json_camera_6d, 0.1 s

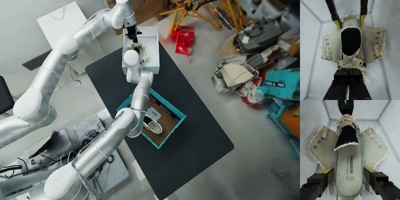R -115 -320 1402, 0 -16 99, 100 1 1, 74. L -117 -486 1419, 17 51 84, -98 5 17, 0. Camera 1309, 0 -26 -96
{"right": {"position": [-0.115, -0.320, 1.402], "rotation": [0.011, -0.987, -0.161, 1.000, 0.010, 0.007], "gripper": 0.074}, "left": {"position": [-0.117, -0.486, 1.419], "rotation": [-0.043, 0.857, -0.514, -0.985, 0.050, 0.166], "gripper": 0.000}}

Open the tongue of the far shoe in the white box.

{"right": {"position": [-0.117, -0.316, 1.405], "rotation": [0.010, -0.988, -0.152, 1.000, 0.009, 0.005], "gripper": 0.032}, "left": {"position": [-0.117, -0.483, 1.424], "rotation": [-0.047, 0.856, -0.514, -0.986, 0.043, 0.161], "gripper": 0.000}}
